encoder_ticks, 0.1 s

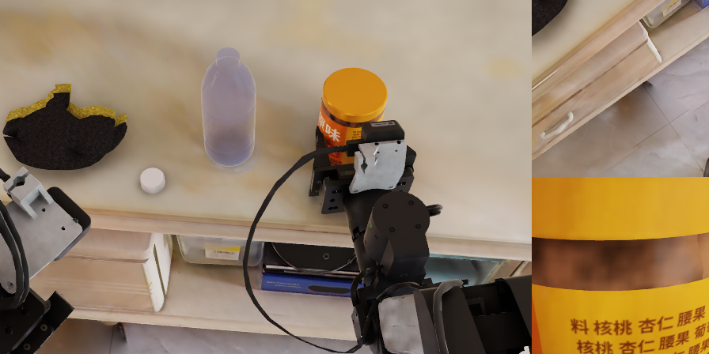R joints 8 113 42 70 0 0, 497 -148 42, 99 15 -2, 15 -99 0, 73. L joints -9 65 80 -71 0 34, 259 178 177, 56 -9 -82, -59 -74 -32, 81. Camera 13 -14 751, 51 -4 -86, -1 -100 4
2141,3331,2529,2839,2047,2049,73,1944,2782,2962,1238,2049,2434,81

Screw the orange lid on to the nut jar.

2142,3333,2527,2843,2048,2049,98,1934,2804,2965,1249,2043,2414,81
